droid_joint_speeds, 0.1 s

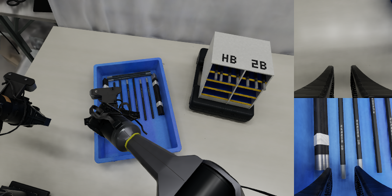R joints 56 133 -99 -21 43 51, 312 126 49, 39 17 -91, 37 -93 -1, 27. L joints 10 71 -36 -5 46 16, 226 322 133, 26 -1 -97, -5 -100 0, 21. Camera 82 -42 654, 47 12 -87, 24 -97 0

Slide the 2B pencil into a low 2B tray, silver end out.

[0.00, 0.00, 0.00, 0.00, 0.00, 0.00, 0.74, 0.02, -0.01, 0.01, -0.04, -0.01, 0.03, 0.79]
